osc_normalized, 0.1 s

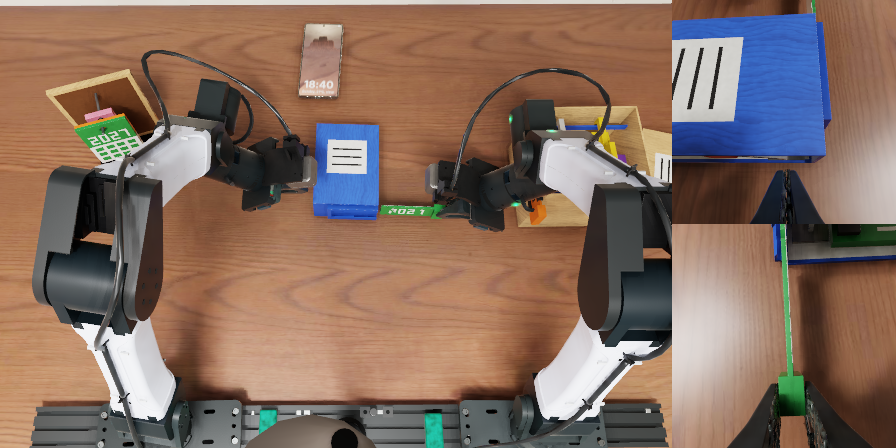R 326 -151 44, 3 58 -81, 100 -3 1, 12. L 354 78 70, 2 -71 -70, -100 3 -6, 0. Camera 3 20 883, 34 0 -94, 0 -100 0

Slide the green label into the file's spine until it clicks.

[-0.002, 0.007, -0.003, -0.007, 0.005, 0.002, 1.00, 0.002, 0.001, -0.003, 0.000, 0.000, 0.000, 1.00]
